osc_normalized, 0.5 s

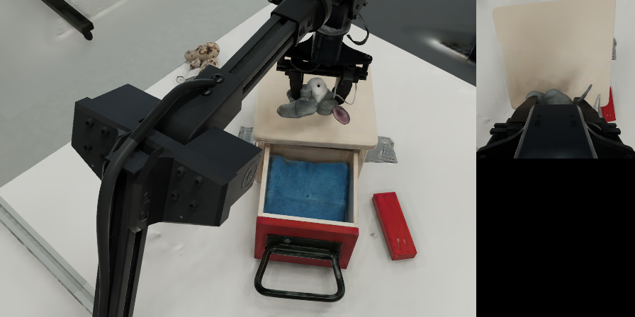R 388 88 163, 1 2 -100, 59 -81 -1, 41. Camera 22 -140 597, 43 42 -80, 70 -72 0

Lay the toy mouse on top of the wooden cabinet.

[0.091, 0.092, -0.063, 0.000, -0.002, -0.004, -0.23]
